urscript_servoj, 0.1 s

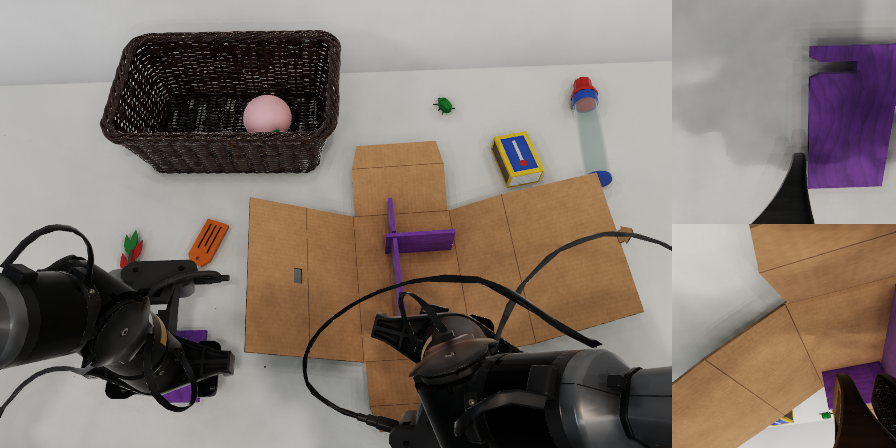R joints 72 99 -42 -51 44 -53, 204 -77 74, 56 -9 -82, 27 96 8, 16. L joints -29 91 -25 5 27 -33, 170 206 20, 2 -2 -100, -1 -100 2, 59. Camera 6 11 625, 50 4 -86, -1 -100 -5
servoj([1.2583, 1.7252, -0.7359, -0.8952, 0.7711, -0.9291]) # right
rq_move(214) # right
servoj([-0.5083, 1.5817, -0.4433, 0.0861, 0.4711, -0.5710]) # left
rq_move(104) # left

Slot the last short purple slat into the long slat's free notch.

rq_move(215) # right
servoj([-0.5040, 1.5957, -0.4343, 0.0969, 0.4576, -0.5818]) # left
